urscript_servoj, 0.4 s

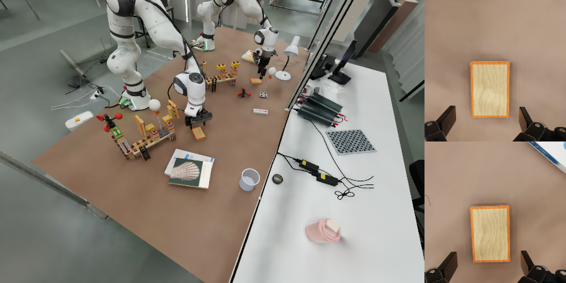R joints 17 15 -21 -137 13 149 25, 497 -563 59, 0 0 -100, -62 -78 0, 85. L joints -25 49 -3 -78 4 126 123, 667 201 60, 0 0 -100, -48 87 0, 85. Camera 865 -1173 860, -23 55 -80, 89 46 6
servoj([0.2961, 0.2538, -0.3593, -2.3935, 0.2232, 2.6055, 0.4405]) # right
rq_move(11) # right
servoj([-0.4365, 0.8489, -0.0486, -1.3596, 0.0770, 2.2065, 2.1444]) # left
rq_move(11) # left

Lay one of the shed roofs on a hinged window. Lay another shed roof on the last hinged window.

servoj([0.2612, 0.3520, -0.3088, -2.3829, 0.3012, 2.6884, 0.3836]) # right
servoj([-0.4360, 0.9116, -0.0463, -1.3519, 0.0815, 2.2604, 2.1430]) # left
rq_move(10) # left
